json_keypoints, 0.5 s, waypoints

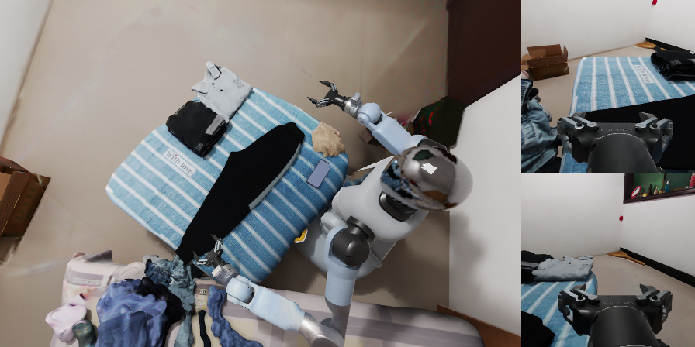R 506 -318 161, 96 12 -25, 13 -99 0, 103. L 397 568 130, 84 -2 -54, -1 -100 1, 103. Camera 238 373 1414, 13 -16 -98, -74 -67 1
{"right": {"points": [390.6, -332.9, 190.9, 498.0, -257.1, 160.6, 513.6, -379.5, 161.0]}, "left": {"points": [295.8, 570.0, 195.4, 395.7, 506.0, 131.2, 397.5, 629.4, 129.5]}}

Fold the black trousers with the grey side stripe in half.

{"right": {"points": [390.7, -333.0, 191.2, 498.1, -257.2, 160.8, 513.7, -379.6, 161.2]}, "left": {"points": [274.8, 628.6, 175.4, 372.9, 567.6, 105.7, 371.2, 691.0, 104.6]}}
